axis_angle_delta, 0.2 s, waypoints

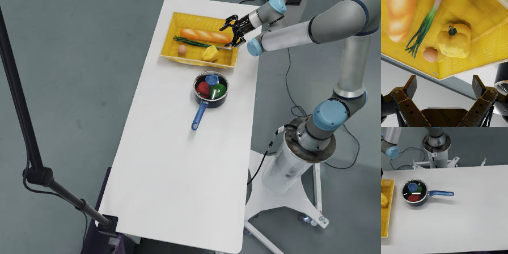R 610 -99 154, 58 47 -67, -79 52 -31, 85. Camera 36 826 1266, 30 -35 -89, -76 -64 0

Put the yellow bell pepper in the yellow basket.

position: 0.0 0.0 -0.2; rotation: 0.23 0.97 -0.08 0.2; gripper: 8.5
